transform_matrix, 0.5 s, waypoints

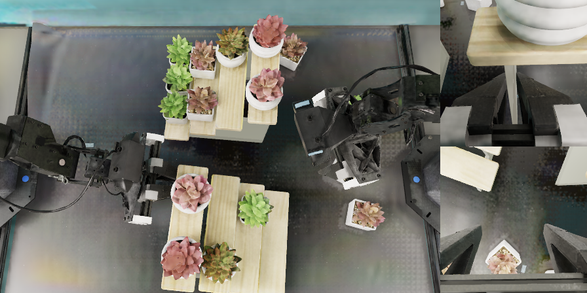R 21 -156 179, -8 32 -94, 96 27 1, 60. L -30 64 122, -8 -92 -39, -100 9 0, 7. Camera -166 21 811, 29 -2 -96, 1 -100 2
right matrix: -0.260 0.963 -0.076 0.021 0.908 0.270 0.321 -0.156 0.329 0.015 -0.944 0.179; gripper: 0.060
left matrix: -0.040 -0.996 -0.084 -0.030 -0.383 0.094 -0.919 0.064 0.923 -0.005 -0.386 0.122; gripper: 0.007

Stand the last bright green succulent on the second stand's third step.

right matrix: -0.436 0.886 -0.156 0.160 0.838 0.463 0.287 -0.308 0.327 -0.006 -0.945 0.131; gripper: 0.061
left matrix: -0.040 -0.996 -0.084 -0.030 -0.385 0.093 -0.918 0.064 0.922 -0.004 -0.387 0.122; gripper: 0.000
